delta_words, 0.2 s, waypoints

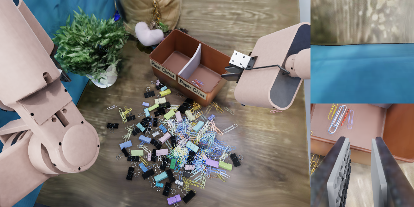R 133 466 297, -34 81 47, 47 -29 83, 13. L -252 380 213, 1 100 0, -22 0 -98, 82. Camera 592, -10 90 43, 99 11 0

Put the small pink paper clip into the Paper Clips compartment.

R right 34 down 22 away 3 tipnear 2 ccw 3 tipright 7 open 1 L right 0
